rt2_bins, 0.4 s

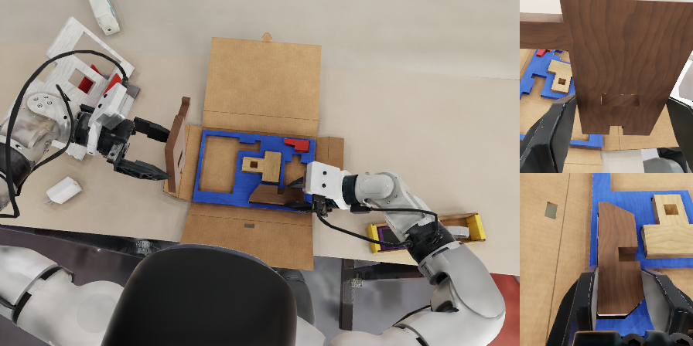R 248 -49 28, -8 79 -61, 100 9 -1, 32. L 240 151 153, -4 -94 -33, -94 -7 34, 64. Camera 83 -21 684, 29 6 -96, 19 -98 0

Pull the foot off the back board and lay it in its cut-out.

0 128 128 125 128 128 128 255 128 128 128 128 128 128 184
